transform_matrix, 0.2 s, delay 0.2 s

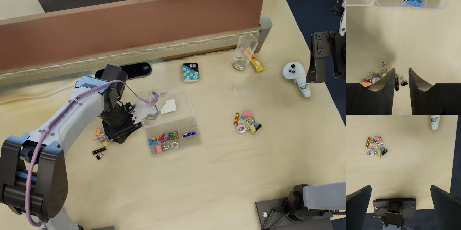R 272 -359 317, 44 -1 -90, -3 -100 0, 87. L 282 157 63, -15 -27 -95, -96 -19 20, 19. Camera 3 43 868, 38 -6 -92, -16 -99 0
right matrix: 0.896 -0.030 0.443 0.272 -0.028 -1.000 -0.010 -0.359 0.443 -0.004 -0.896 0.317; gripper: 0.087
left matrix: 0.232 -0.962 -0.146 0.282 -0.945 -0.187 -0.268 0.157 0.231 0.200 -0.952 0.063; gripper: 0.019

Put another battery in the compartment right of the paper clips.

right matrix: 0.895 -0.029 0.444 0.272 -0.028 -1.000 -0.010 -0.359 0.444 -0.004 -0.896 0.317
left matrix: 0.222 -0.962 -0.162 0.280 -0.945 -0.171 -0.278 0.208 0.239 0.215 -0.947 0.070
